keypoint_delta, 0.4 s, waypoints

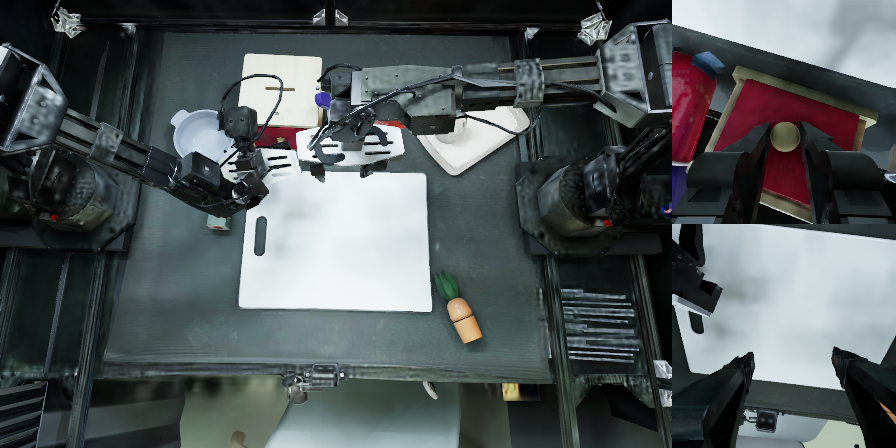R 19 609 246, -8 100 -3, 99 9 9, 54. L -100 719 347, 25 61 75, -94 34 4, 19. Camera 775, 1 97 26, 100 -1 0

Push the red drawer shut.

R541517457509502479516497492 L498500517518492499482505501
